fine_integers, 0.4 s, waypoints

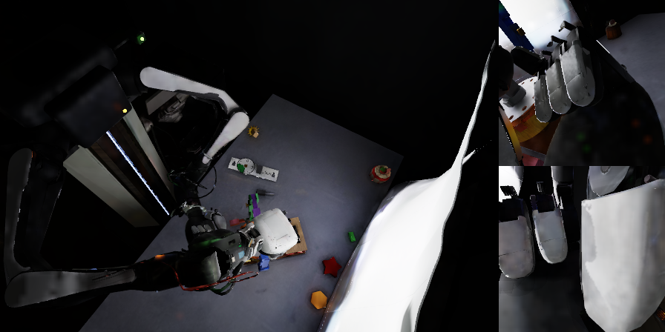R 475 14 266, -22 17 -96, -60 -80 -1, 31, tips 9 98 78, 9 42 83, 20 74 15, 38 74 5, 55 71 -2. L 370 -19 172, 82 33 47, 52 -76 -38, 0, tips 24 -83 70, 22 -56 71, 18 -72 14, 37 -71 3, 52 -70 -7. Camera 555 -161 951, -28 41 -87, 83 56 0
47534,1374,26581,-28683,9530,3977,3077,854,9847,7808,903,4205,8316,1956,7450,1452,3777,7352,533,5526,7060,-232,36962,-1891,17171,-13410,423,-20374,0,2390,-8255,7040,2229,-5566,7101,1843,-7250,1393,3664,-7147,251,5163,-7022,-655

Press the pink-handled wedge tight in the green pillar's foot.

47518,1384,26590,-28693,9509,3973,3737,863,9768,7795,912,4289,8292,1956,7450,1451,3777,7352,533,5527,7060,-230,37028,-212,12364,-17864,-2078,-17258,0,2395,-8253,7036,2229,-5563,7102,1843,-7250,1393,3666,-7147,254,5166,-7022,-650
